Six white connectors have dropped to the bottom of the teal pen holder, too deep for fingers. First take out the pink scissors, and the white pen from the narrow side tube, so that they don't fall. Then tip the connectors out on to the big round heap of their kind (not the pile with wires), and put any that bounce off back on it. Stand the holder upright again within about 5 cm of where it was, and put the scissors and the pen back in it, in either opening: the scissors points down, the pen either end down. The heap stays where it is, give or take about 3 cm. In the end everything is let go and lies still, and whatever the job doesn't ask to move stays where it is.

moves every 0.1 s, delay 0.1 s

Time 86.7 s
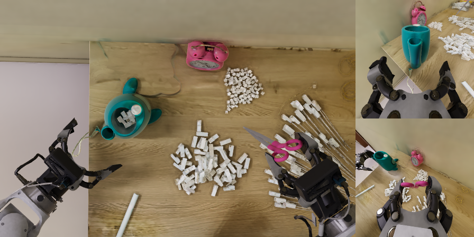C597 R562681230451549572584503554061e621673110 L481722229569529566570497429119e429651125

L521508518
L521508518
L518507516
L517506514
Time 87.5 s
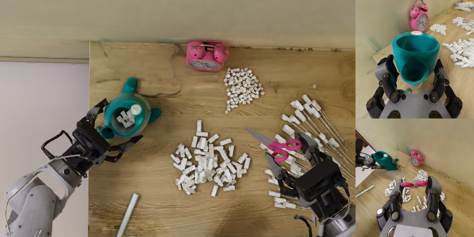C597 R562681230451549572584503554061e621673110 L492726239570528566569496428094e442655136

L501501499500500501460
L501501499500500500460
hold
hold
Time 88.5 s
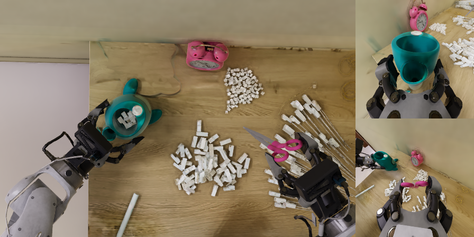C597 R562681230451549572584503554061e621673110 L493726238569530566570497428094e441655134

L509474494505504520490
L517477489506506526490
L519481487506507530490
L521482487506507531490
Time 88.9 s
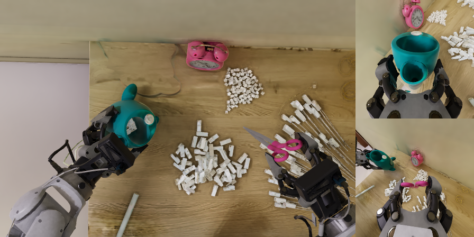C597 R562681230451549572584503554061e621673110 L494719235561547564564519426094e429649129

L521481489506507531490
L522484488506507531490
L522487489507507531490e512503514
L523494488506508531490e520509516
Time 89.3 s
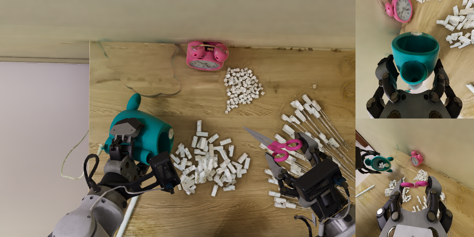C597 R562681230451549572584503554061e621673110 L499714230538568563540550423094e427644132

L524500487505507531490
L522504488505507530490
L523506488505507529490
L517506492504505522490
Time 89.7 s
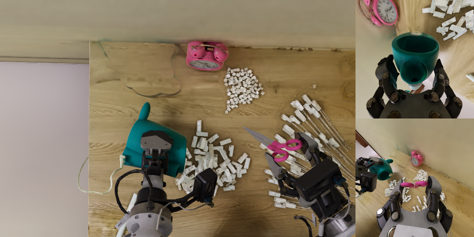C597 R562681230451549572584503554061e621673110 L506714224509575566504566425094e437648139

L514504495503504515490
L505501500502502508490
L503499501
L499497503
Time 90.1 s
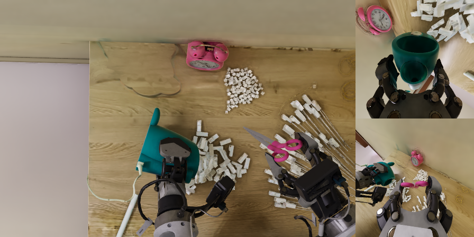C597 R562681230451549572584503554061e621673110 L511716221495573569484567428093e446651143

L499497503
L499497503
L499497503
L500498503
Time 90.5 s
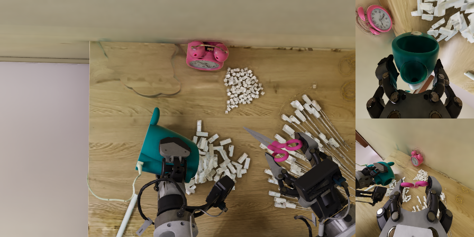C597 R562681230451549572584503554061e621673110 L511716221495572569484567428093e446651144

L500499502
hold
hold
L501502500502500507490
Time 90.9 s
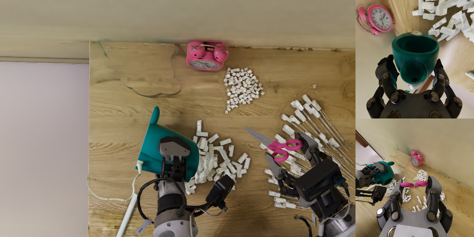C597 R562681230451549572584503554061e621673110 L511716221495572569483568428093e446651144

L502504500504500514490
L507506497504501515490
L506505497504501514490
L504503498503500511490
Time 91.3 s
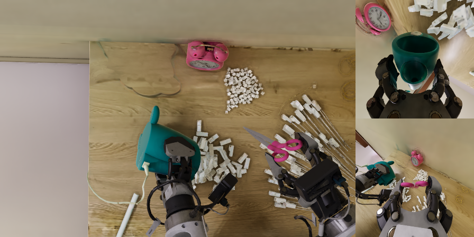C597 R562681230451549572584503554061e621673110 L511716222482566573471567432093e454653146

L504501499503500508490
L503499499503500508490e513508496
L503498498502501508490e512509494
L503499497501500507490
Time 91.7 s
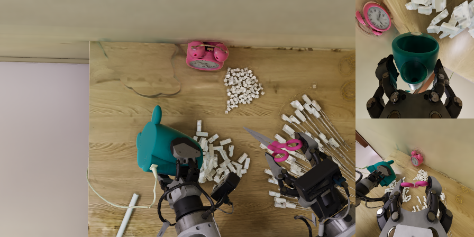C597 R562681230451549572584503554061e621673110 L512715222475560576463566435093e459655146

L502497498502499507490
L503496498502500507490
L504496497502501508490
L504494498503500508490e514518480
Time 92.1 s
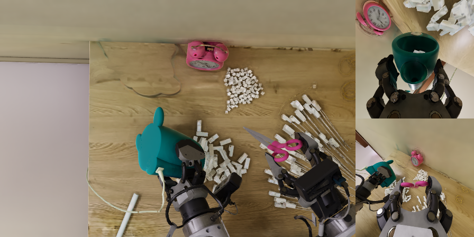C597 R562681230451549572584503554061e621673110 L513713221468554578455564437093e465658144

L504494497502500507490
L503497494500499506490
L502495496501499506490
L502499496501499503490
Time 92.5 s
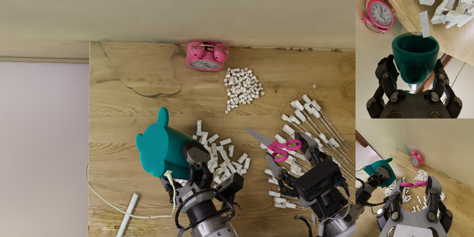C597 R562681230451549572584503554061e621673110 L515709221463547580448560440093e470663137

L500502497
L499502499
hold
hold
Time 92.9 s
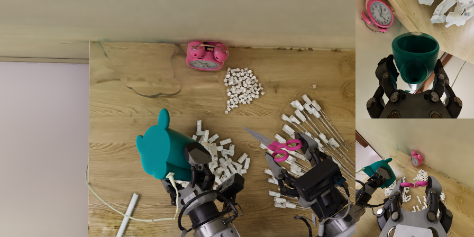C597 R562681230451549572584503554061e621673110 L515709221461546580447560440093e472665135

hold
hold
L499502500497500492490
L497503500495500484490
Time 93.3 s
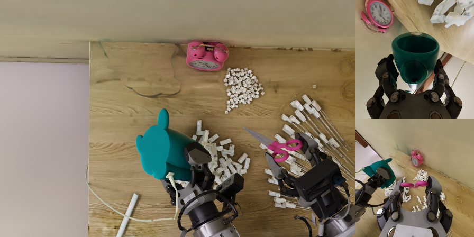C597 R562681230451549572584503554061e621673110 L515710220462548580448560439093e470665135

L491503503492499474490
L490505503489499467490e459499486
L485500507490498463490e455497483
L482499509491496461490
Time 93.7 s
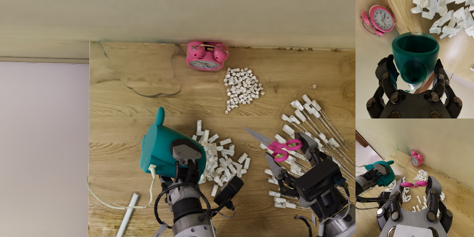C597 R562681230451549572584503554061e621673110 L513713221486569572475567431093e458664131

L477494514493494462490
L476491517494493462490
L475492518495493461490
L474496518494492461490
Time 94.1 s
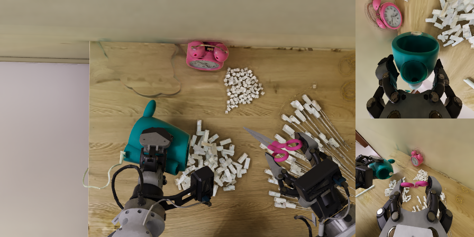C597 R562681230451549572584503554061e621673110 L507713226525573564519561423093e442661124

L472503517493492464490
L475506517494492465490
L476512516494493466490
L477515515494493466490
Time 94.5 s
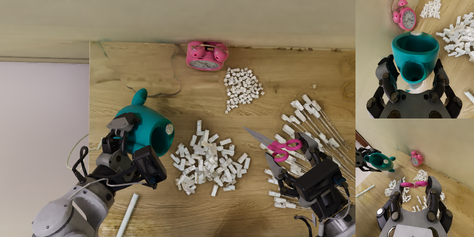C597 R562681230451549572584503554061e621673110 L501713232552558562550538422093e437660120

L480514515494493469490
L482511515495494472490
L488511512497496480490
L491513509498497489490
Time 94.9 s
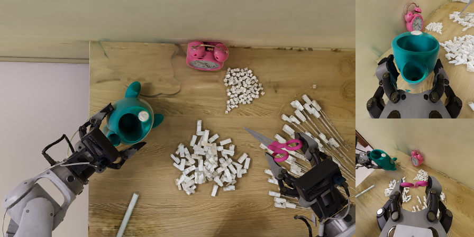C597 R562681230451549572584503554061e621673110 L493720237570533563566502425093e443661125

L498513504499499495490
L500513502
L502507501
L501501502
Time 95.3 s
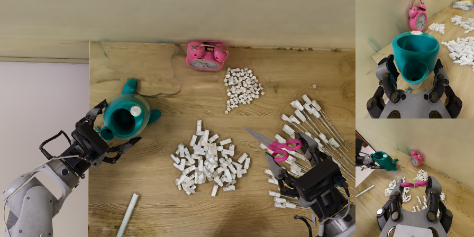C597 R562681230451549572584503554061e621673110 L492726238571529564568497426093e448661131

hold
hold
hold
hold
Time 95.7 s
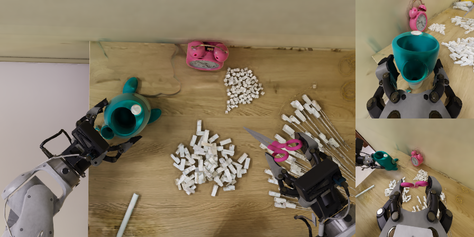C597 R562681230451549572584503554061e621673110 L492726239571529564568497427093e448660132

hold
hold
hold
hold
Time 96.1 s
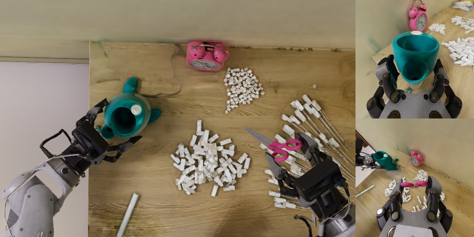C597 R562681230451549572584503554061e621673110 L492726239571529564568497426093e448660132

hold
hold
hold
hold
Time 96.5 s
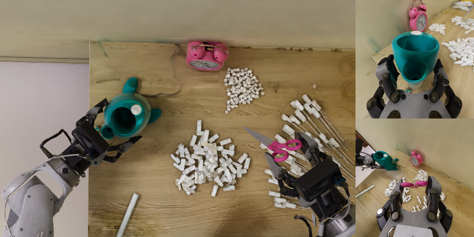C597 R562681230451549572584503554061e621673110 L492726239571529564568497426093e448660132

hold
hold
hold
hold
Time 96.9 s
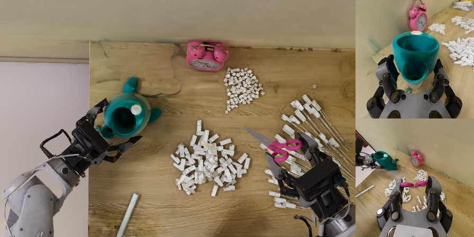C597 R562681230451549572584503554061e621673110 L492726239571529564568497426093e448660132

hold
hold
hold
hold
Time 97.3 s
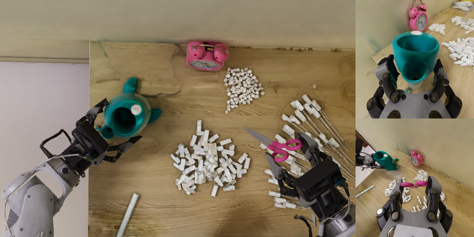C597 R562681230451549572584503554061e621673110 L492726239571529564568497426093e448660132

hold
hold
hold
hold
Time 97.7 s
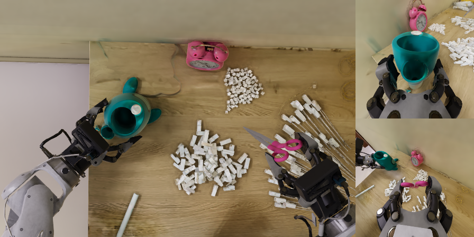C597 R562681230451549572584503554061e621673110 L492726239571529564568497426093e448660132

hold
hold
hold
hold
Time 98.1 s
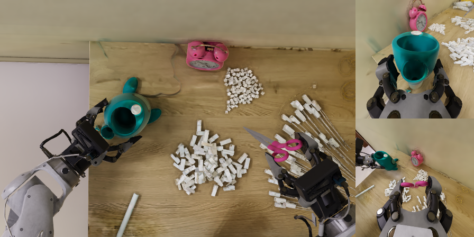C597 R562681230451549572584503554061e621673110 L492726239571529564568497426093e448660132

hold
hold
hold
hold
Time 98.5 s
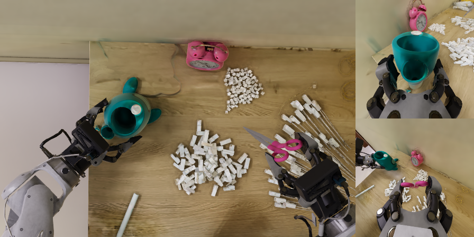C597 R562681230451549572584503554061e621673110 L492726239571529564568497426093e448660132

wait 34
L500500499500500500528
L500500499500500500528
L491495491500500500524
L481486486502500499506
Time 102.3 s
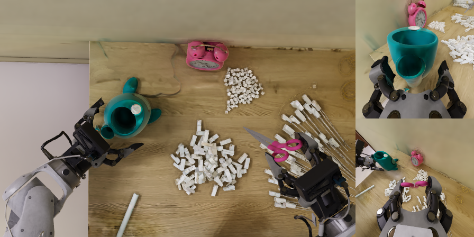C597 R562681230451549572584503554061e621673110 L492727237571530563567496426117e447661130

L468484473499499501500
L464483463495498503500
L483485463485495511500
L504490469478493517500
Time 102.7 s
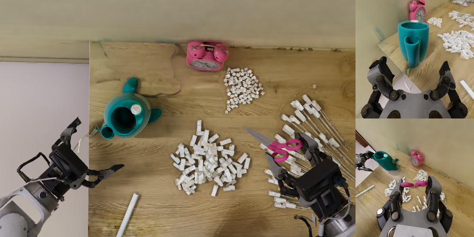C597 R562681230451549572584503554061e621673110 L480724226567539563570495429119e435660116

L515486477483495512500e483491479
L516487476480495514500e488492491
L513493483486497511500
L520489483484496512500
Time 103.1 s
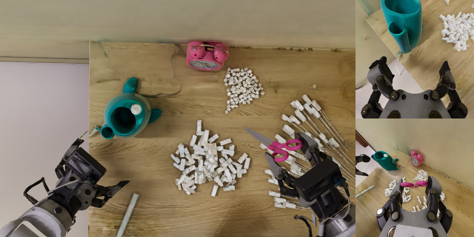C597 R562681230451549572584503554061e621673110 L482723215550568553578491438119e430657109

L519494476474492519490
L530486475472493519490
L529485476472493520473
L527487477472493520479
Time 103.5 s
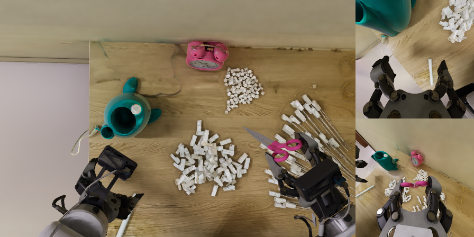C597 R562681230451549572584503554061e621673110 L487722202521595524587493452107e435657119

L525495479476494518472
L513503481480496518483e504439578
L500513485489498512490e504462543
L495519493498500506500
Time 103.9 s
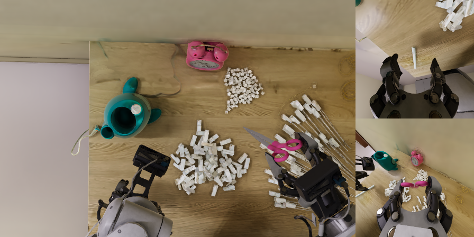C597 R562681230451549572584503554061e621673110 L496722190498600490593498462076e440645145

L499513494
L502503497
L502498502
L502498502
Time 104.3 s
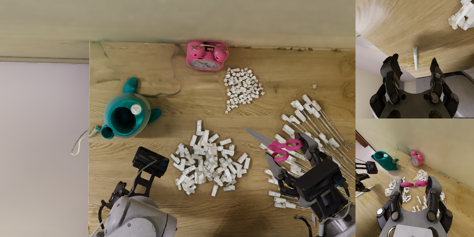C597 R562681230451549572584503554061e621673110 L495726187494599489593501462075e441643147

L502498502
L502498502
L502498501
L501499501
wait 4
L499508500501498500460
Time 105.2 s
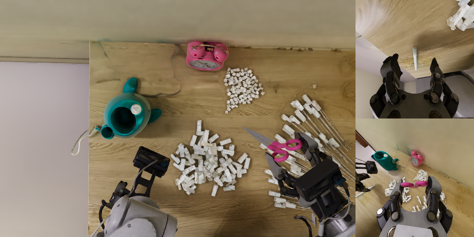C597 R562681230451549572584503554061e621673110 L495726188495599489593501462075e441644147

L499517500501496500460
L498521497499497500463
L499520497499499500483e503498504
L500518497500500500493e502495506
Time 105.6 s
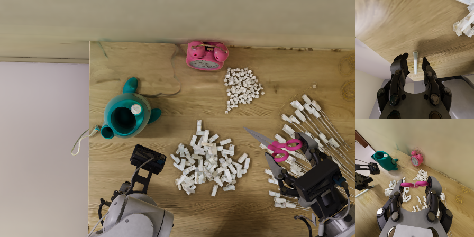C597 R562681230451549572584503554061e621673110 L495732188496599490594500466030e442645146

L497516498
L498510498499500501473
L500505498499500500474
L501502498500500500486
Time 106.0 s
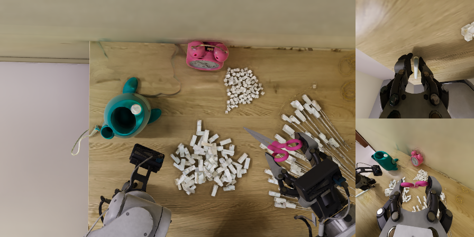C597 R562681230451549572584503554061e621673110 L494737188496599490594501466012e442644148

L501501498500500500491e500496504
L501501498500500500491e500496504
L499501498500501501491
L500501499
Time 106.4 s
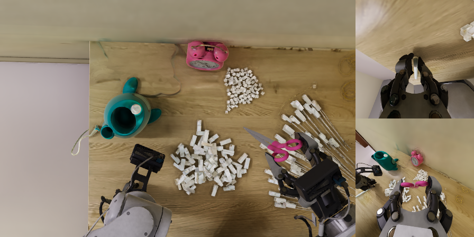C597 R562681230451549572584503554061e621673110 L495737188496599490594501466009e442643148

hold
hold
hold
hold
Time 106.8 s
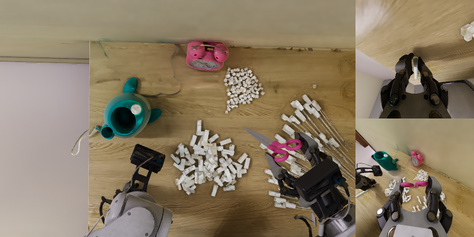C597 R562681230451549572584503554061e621673110 L495737188495599490594501466009e442643148

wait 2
L500486500
L499472501501500499491
L497455519512497495491
L494447532520495492491
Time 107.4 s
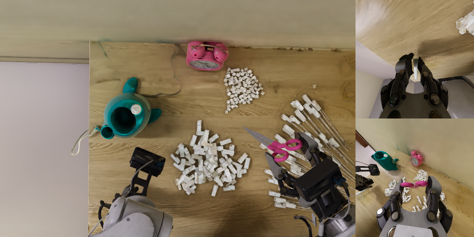C597 R562681230451549572584503554061e621673110 L494730188497600492594501467009e438640148

L491444539525494491491e463478482
L491446540527493490491
L491446539527494490491
L490447537526494490491
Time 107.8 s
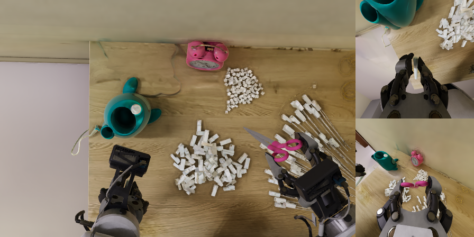C597 R562681230451549572584503554061e621673110 L492710204509596528597498476009e425633140

L490447537527493490491
L490448537527493490491
L491449536526494490491e490506477
L489449537526493490491e495510479
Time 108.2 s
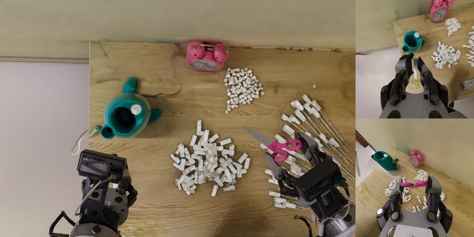C597 R562681230451549572584503554061e621673110 L488689221517575564598492483009e418632131

L491458541528492488491
L492468545531492488491
L494487536523493491491
L496498526516495493491
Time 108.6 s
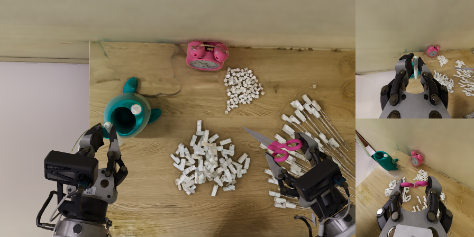C597 R562681230451549572584503554061e621673110 L486673239518539590598482488009e419638125

L499499514509498496491
L498500505
L499496502
L499496502
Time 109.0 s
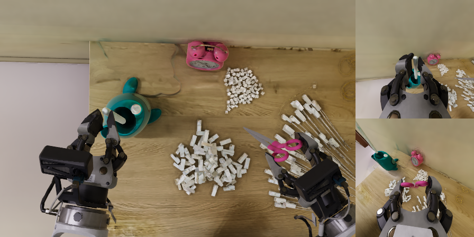C597 R562681230451549572584503554061e621673110 L485673244517529594597479489009e422644124

L499496502
L499496502
L500497501
L500498501
hold
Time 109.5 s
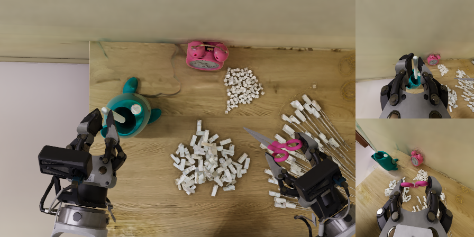C597 R562681230451549572584503554061e621673110 L485673244517528594597479489009e422644124

hold
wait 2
L500510499499500500491
L501521498497500500491
L502534496497500500491
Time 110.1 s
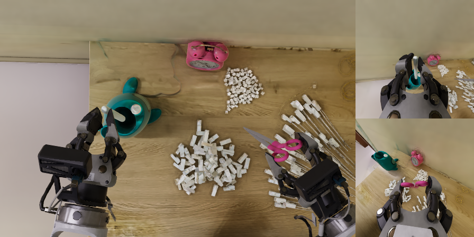C597 R562681230451549572584503554061e621673110 L485673245517528595597479489009e422644124

L503538495
L503547494
L503550494
L503546494
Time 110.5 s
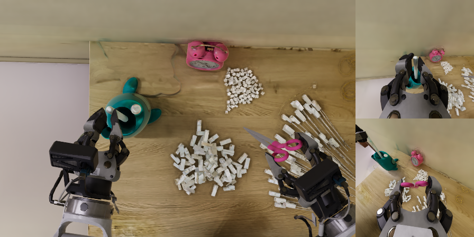C597 R562681230451549572584503554061e621673110 L486689244517529594597479489009e426649123

L502538494
L501521496
L501509497e504506496
Le503504496
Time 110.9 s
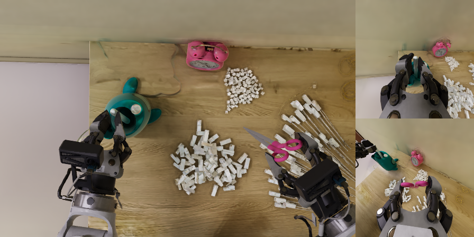C597 R562681230451549572584503554061e621673110 L487701242517530594597479489009e430653122

hold
hold
R487496501499500498490 L500501499499501500517
R474491502499500497490 L500501499499501500517
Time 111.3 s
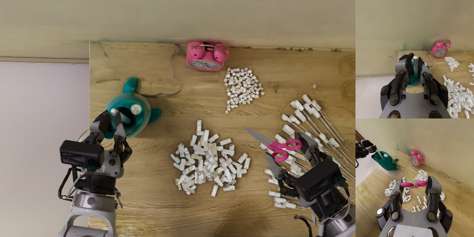C597 R561682230452550572584503554061e620673111 L487701242517530594597479489010e430654121

R454481503499498497490 L497494488500500501514
R445477504498498495490 L496488476
R439473505498498495490 L493486461501500501500
R438473506498498495490 L490485451502500502500
